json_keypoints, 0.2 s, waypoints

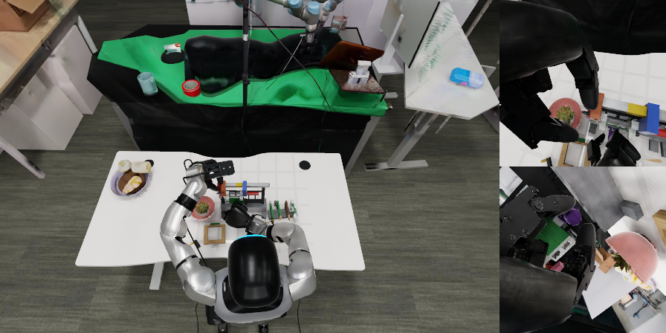R 357 50 73, 74 6 -67, 7 98 16, 25, tips -8 71 127, 0 105 125, -44 50 62. L 371 96 276, -38 -34 -86, -90 35 26, 30, tips -15 -68 126, -14 -107 125, -52 -47 58. Camera -146 11 1138, 57 -3 -82, -7 -100 -1
{"right": {"points": [268.0, 42.9, 152.7, 355.7, 27.6, 69.2, 359.0, 71.6, 76.5], "thumb": [-8.4, 70.8, 127.3], "index": [0.5, 104.9, 125.3], "middle": [-43.7, 50.4, 62.0]}, "left": {"points": [416.9, 136.7, 379.2, 348.7, 104.8, 282.5, 393.3, 87.5, 269.4], "thumb": [-14.9, -67.9, 126.1], "index": [-14.3, -107.2, 125.1], "middle": [-51.6, -47.3, 58.4]}}

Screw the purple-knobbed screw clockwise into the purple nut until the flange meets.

{"right": {"points": [268.1, 66.8, 150.1, 353.5, 21.0, 74.7, 358.1, 72.0, 66.9], "thumb": [-8.3, 72.3, 127.0], "index": [0.6, 104.3, 125.1]}, "left": {"points": [417.1, 136.4, 379.5, 346.0, 105.8, 283.9, 394.6, 86.9, 269.1], "thumb": [-14.8, -68.7, 126.0], "index": [-14.2, -106.8, 125.0]}}
